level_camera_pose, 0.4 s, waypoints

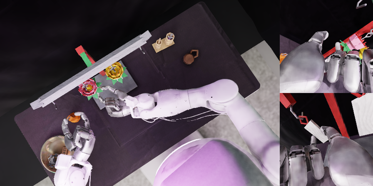R -171 887 81, -72 -32 62, 69 -25 68, 22, tips -49 -78 194, -47 -110 195, -27 -77 97, -7 -80 91, 11 -88 81. L -257 753 -34, -49 -21 85, 87 0 50, 34, tips -50 74 194, -49 116 194, -27 77 97, -6 80 92, 12 87 83. Camera 1045, 0 100 8, 100 0 0
R457722270428468562569475568022t500500500i500500500m500500500r500500500l500500500 L436688241451479585587500550034t500500500i500500500m500500500r500500500l500500500

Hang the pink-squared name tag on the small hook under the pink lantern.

R457722270428467561569475568042t495509503i497493502 L436688241451479585587500550036i501498499
